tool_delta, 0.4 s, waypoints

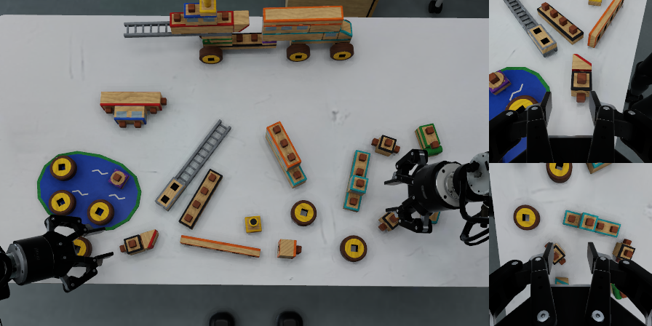R 268 872 171, -27 96 8, 2 -7 100, 46. L -268 937 94, 66 70 27, 36 3 -93, 47. Camera 1005, 0 97 26, 100 0 0

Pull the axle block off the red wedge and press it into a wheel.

R499500500500500500501 L496514522493498502499
